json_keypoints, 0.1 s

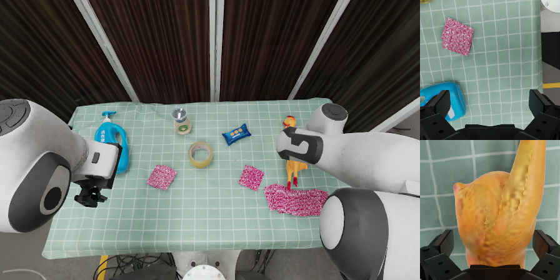R 558 -348 25, -1 -1 -100, 1 100 -1, 85. L 331 254 317, 1 1 -100, -100 1 -1, 85. Camera 198 -37 890, 42 5 -90, 8 -100 -2
{"right": {"points": [558.5, -346.8, 145.3, 557.1, -400.1, 25.7, 558.0, -295.2, 24.9]}, "left": {"points": [330.2, 252.3, 437.2, 278.6, 254.4, 316.8, 383.5, 253.3, 317.6]}}

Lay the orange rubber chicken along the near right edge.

{"right": {"points": [555.9, -346.0, 149.0, 554.5, -398.9, 29.2, 555.5, -293.9, 28.8]}}
